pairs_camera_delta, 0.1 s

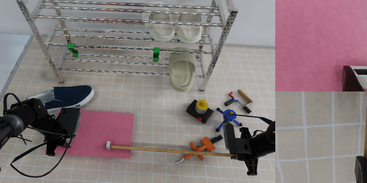R 327 216 712, -17 48 86, 7 -87 49, 10. L -246 177 741, 21 58 79, -8 81 -58, 22. Camera 764, 0 -58 -81

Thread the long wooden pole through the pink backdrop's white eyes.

R: position x=-7 y=-2 z=+1 rotation rx=-0.2 ry=+0.4 rz=+0.6 grip=-10 | L: position x=+2 y=-1 z=+0 rotation rx=+0.0 ry=+0.0 rz=+0.1 grip=-22
